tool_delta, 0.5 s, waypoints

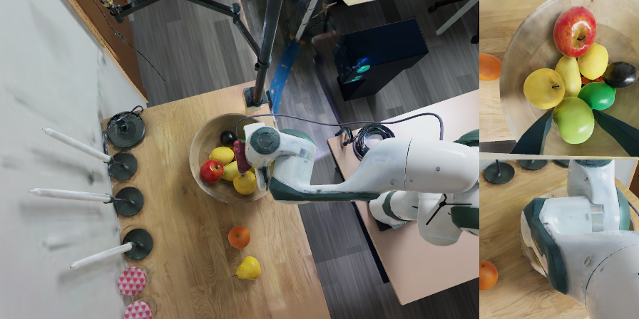R 59 1012 168, 0 100 0, -18 0 98, 83. Camera 1107, 0 98 18, 100 0 0

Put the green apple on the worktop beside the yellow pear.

R494496509500500500489
